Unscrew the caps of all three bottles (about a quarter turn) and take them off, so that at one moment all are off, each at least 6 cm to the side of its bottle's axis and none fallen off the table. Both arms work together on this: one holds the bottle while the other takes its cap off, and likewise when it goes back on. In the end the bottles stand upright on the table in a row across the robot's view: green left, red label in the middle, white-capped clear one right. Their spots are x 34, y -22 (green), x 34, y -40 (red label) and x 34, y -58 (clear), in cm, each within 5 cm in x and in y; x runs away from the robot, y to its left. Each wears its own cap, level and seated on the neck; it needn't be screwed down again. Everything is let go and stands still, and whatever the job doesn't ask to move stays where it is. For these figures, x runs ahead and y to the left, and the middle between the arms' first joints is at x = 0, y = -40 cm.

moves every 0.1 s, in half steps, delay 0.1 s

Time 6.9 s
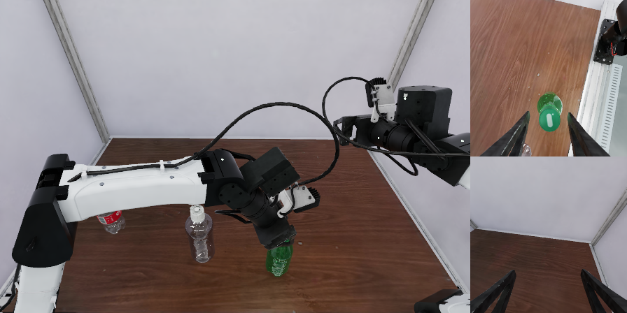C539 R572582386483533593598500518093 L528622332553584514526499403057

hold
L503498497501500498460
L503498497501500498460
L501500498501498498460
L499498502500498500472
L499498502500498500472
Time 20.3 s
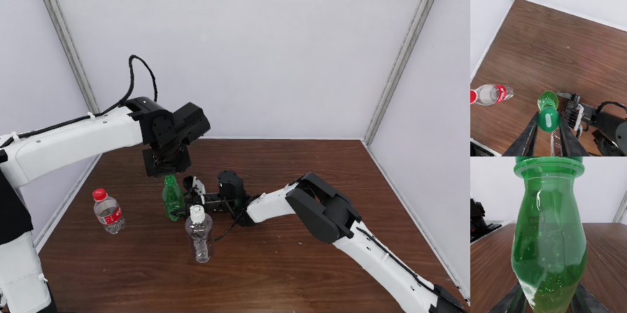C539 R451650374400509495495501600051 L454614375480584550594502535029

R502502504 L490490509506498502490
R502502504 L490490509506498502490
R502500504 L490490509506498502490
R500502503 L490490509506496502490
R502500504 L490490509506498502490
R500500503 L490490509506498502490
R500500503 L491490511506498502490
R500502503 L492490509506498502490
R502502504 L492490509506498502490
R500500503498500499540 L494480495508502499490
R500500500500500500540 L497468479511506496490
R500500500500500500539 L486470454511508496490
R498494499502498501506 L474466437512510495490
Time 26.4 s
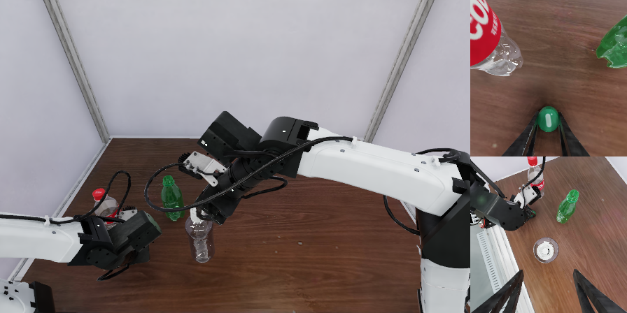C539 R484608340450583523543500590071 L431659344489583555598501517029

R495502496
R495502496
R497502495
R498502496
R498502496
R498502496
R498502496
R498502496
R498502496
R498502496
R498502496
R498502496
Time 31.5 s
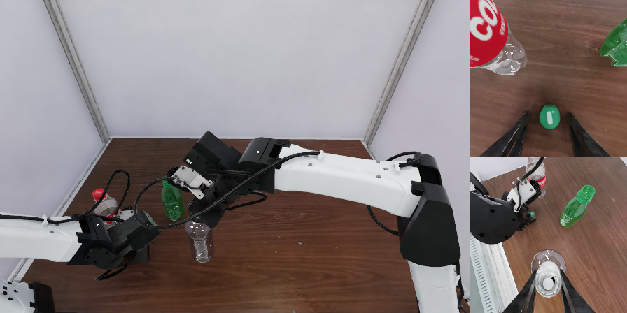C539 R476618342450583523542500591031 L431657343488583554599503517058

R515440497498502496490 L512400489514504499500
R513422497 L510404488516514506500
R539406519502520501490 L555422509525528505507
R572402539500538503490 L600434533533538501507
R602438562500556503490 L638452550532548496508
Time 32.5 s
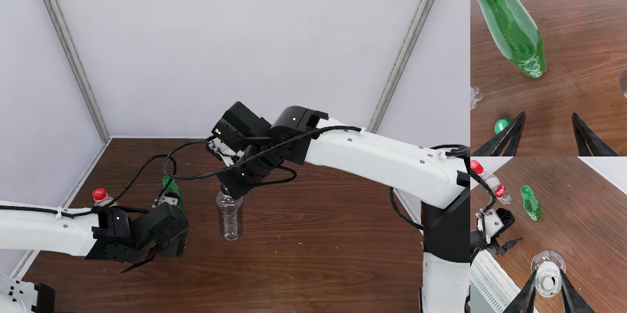C539 R497607354464585539574500568031 L460646348514574566597504476071

R648468581508576509490 L691430552541556469507
R652468577509576508490 L693424546544556466500
R657468571509574508490 L683418548545552462506
R664472566509574505490 L674414553547550459500
R657484558507570504490 L671408551547550453506
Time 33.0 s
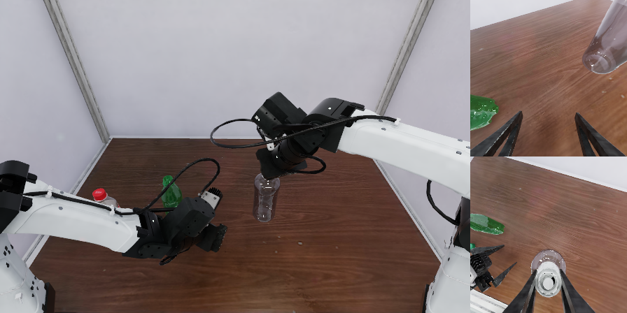C539 R525606370484584553596502527031 L490646357543560567583503444081

R649494549507568501490 L672404544549552450500
R617516532506558499490 L667402543548552446506
R584528521506548499490 L664400540547552443500
R551530511506532499490 L650404536543548442506
R531524510509520502490 L635406534539544444500
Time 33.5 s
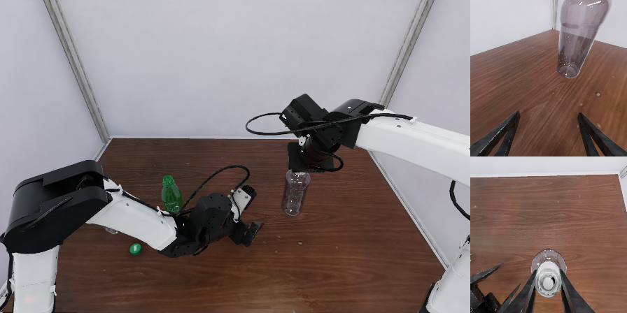C539 R544613376503584554600500495031 L517645364571538559564501423089

R513512506510510503490 L611414530532534452500
R501504498512504502490 L591422529526526459500
R502500501508504499490 L566426521520518467500
R502504504505504497490 L548432517517512473500
R506502502504504495490 L532436511514506477500
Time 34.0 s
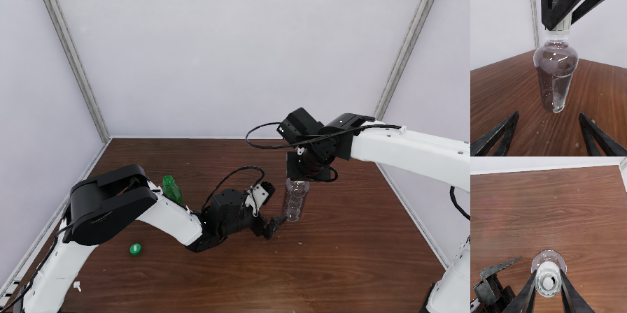C539 R543618376503584555600501493031 L531644368584522550552500414091

R509502502504504495490 L524438509512504479500
R510502500502504494490 L509462505507502485500
R510502500502504494490 L498484499505502491500
R511502499502504494490 L498484499504502493500
R511502499502504494490 L498482499504500493500
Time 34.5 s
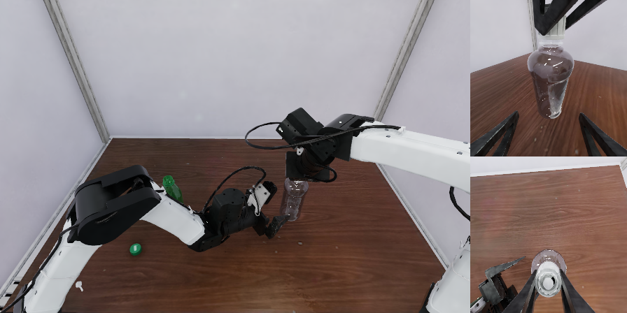C539 R543618376503583555600502493031 L531644368584521549551500414091

R511502499502504494490 L502476501505500491500
R511502499502502494490 L503472503506500489500
R511502499502502494490 L503472503506500489500
R511502499501502496490 L503472503506500489500
R511502499 L503472503506500489500
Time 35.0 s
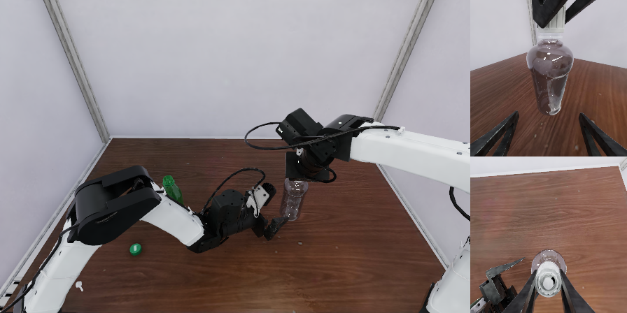C539 R543618376503583556600501492031 L531645368584522549550500414091

R511502499 L505470504506500489500
R511502499 L503474503505500491500
R511502499 L503478503504500493500
R511502499 L503482503502500494500
R511502499 L503484503
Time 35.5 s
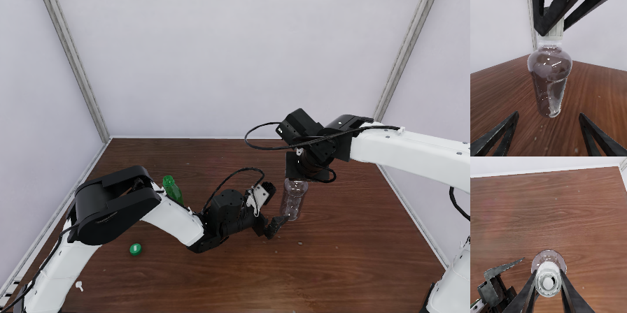C539 R543618376503583556600501492031 L531643368585519550550500414091

R511502499 L502484501
R510502498 L502484501
R510502498 L502484501
R508502496 L502486501
R508502496 L502486501
R508502496 L502486501
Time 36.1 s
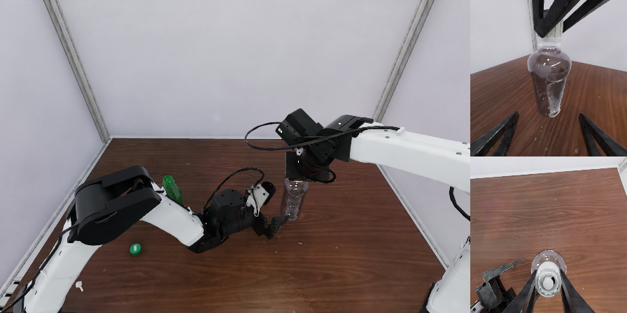C539 R543618377504583556600501492031 L531643368585518550550500414091

R508502496 L502488501
R508502496 L502488501
R508502496 L502488501
R508502496 L502488501
R507502495 L502490501
R507502495 L502490501
R504502495 L502492501
R504502495 L502492501
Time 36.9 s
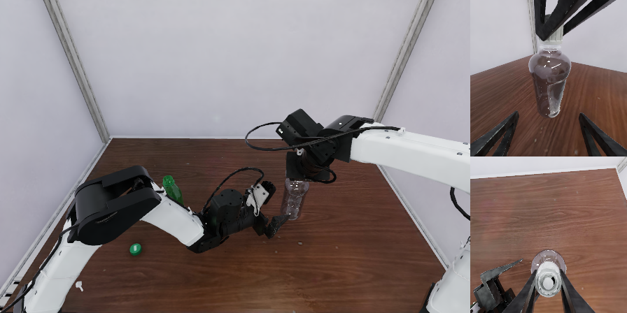C539 R544618377504582557600501492031 L532642368585518550550500414091

R501502496 L502492501
R503502497 L502494501
R503502497 L502494501
R503502497 L502494501
R501502496 L502494501
R501502496 L502494501
R501502496 L502494501
R503502497 L502494501
R503502497 L502494501
R501500498 L514486509502500494500
R500500500500500500490 L528480516505500491500
L551490529506500489500
L567506538507500488500
L568524541505500491500
L562536535502500494500
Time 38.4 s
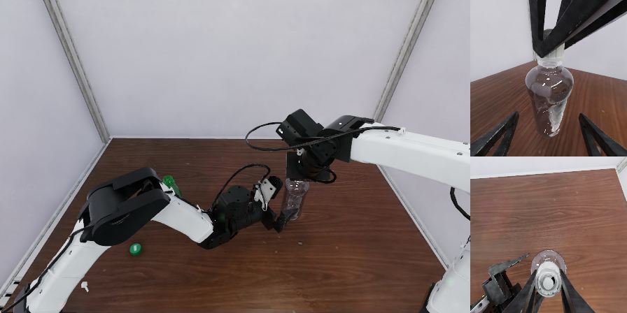C539 R544618377504582557600501492031 L540641373586510550550500414091

L544526526
L533512520501500496500
L517506511
L511506506
L502520501496500505500
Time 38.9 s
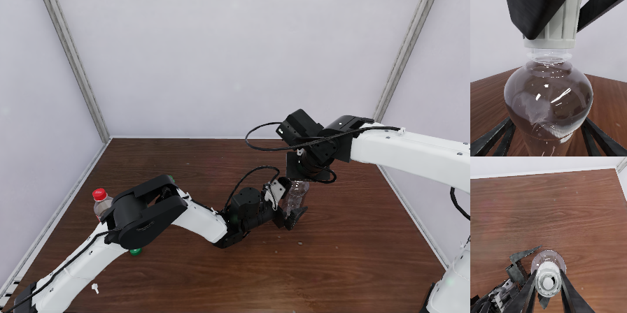C539 R544618377504582557600501492031 L546643377586506550550500414091

L496532499496500507500
L496532499496500507500
L496532499496500507500
L496532499495500506500
L496532499495500506500
L496530499495500506500
L497526500496500507500
L497522500496500507500
L497522500495500506500
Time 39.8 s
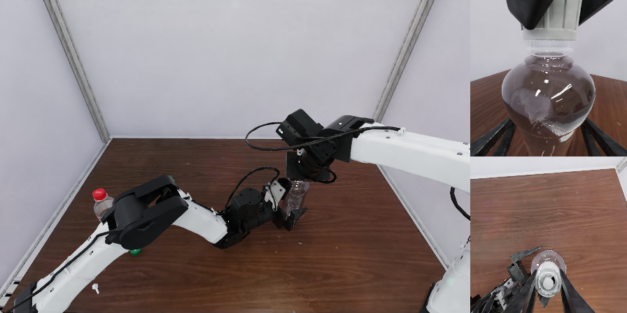C539 R544618377504582557600501492031 L546644377586507550550500414091

L498522499495500506500
L497522500496500505500
L497522500496500505500
L497522500496500505500
L497520500496500505500
L497522500496500505500
L497522500496500505500
L498522499496500505500
L497520500496500505500
L498520499496500505500
L497520500496500505500
L497520500496500505500
L498520499496500505500
L498520499496500505500
L497520500496500505500
L498520499496500505500
L498520499496500505500
L498520499496500505500
L497520500496500505500
L498520499496500505500
L497520500496500505500
L497520500496500505500
L497520500496500505500
L497520500496500505500
L498520499496500505500
L498518499
L498514499
L498508499
L498506499
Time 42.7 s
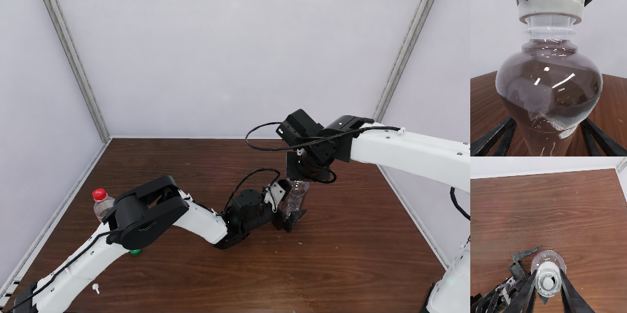C539 R544618377504582557600501492031 L546646377586509550550500414091

L498506499
L498502499499500502460
L500500500500500500460
L500500500500500500460
L500498500500500500460
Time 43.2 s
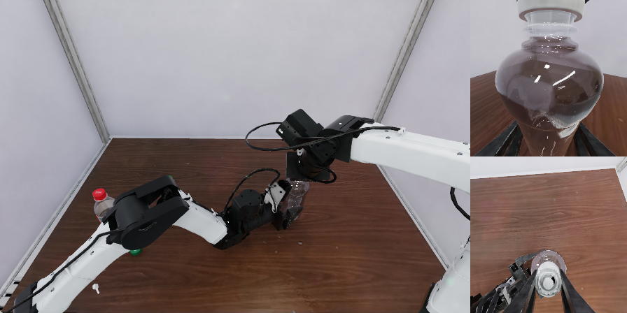C539 R544618377504582557600501492031 L546647376586509550550500414065

L500498500500500500460
L500498500500500500460
R501490498497486503490
R503482497496472505490
R500480497499450504490
R498480496500432503490
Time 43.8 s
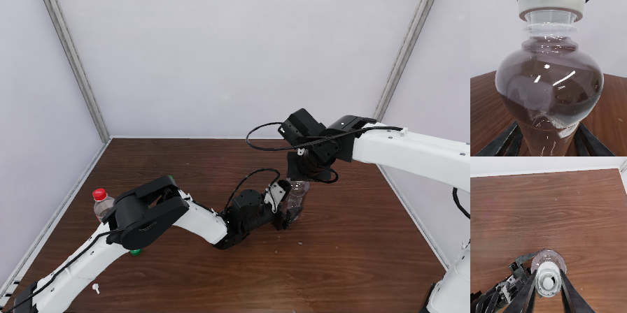C539 R544618376499583556600502498031 L546647376586509550550500413064

R495478496504414501490
R491476498507402501490
R490476497510394500490
R490474497513390500490 L499500504
R489476494507388501490 L498498506
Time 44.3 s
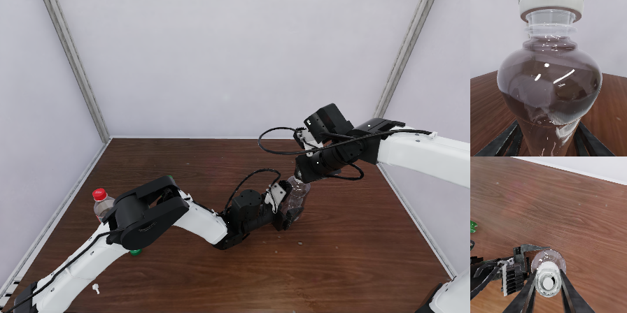C539 R544618376471583547589504546031 L546647376587509549549501413064

R489476491503388500490 L499500504
R489474491504390501490 L498500506
R488470495506394505490 L495500509
R489466494508398509490 L495500509
R491460492509402510490 L495500509
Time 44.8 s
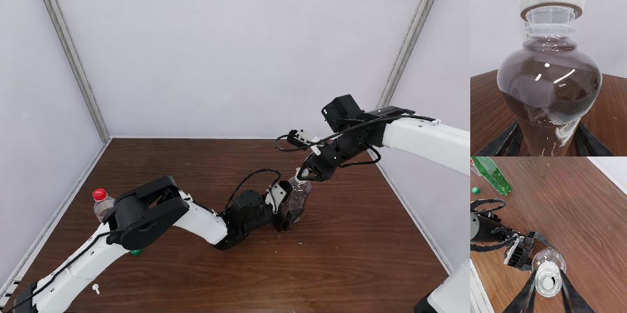C539 R544617375450584521547506588031 L547647375588509548548499412064

R491456492509412510490 L495498509
R492456494509420510490 L495498509
R494450492510434513490 L495498509
R494448492507446514490 L495500509
R488446490506464515490 L495500509
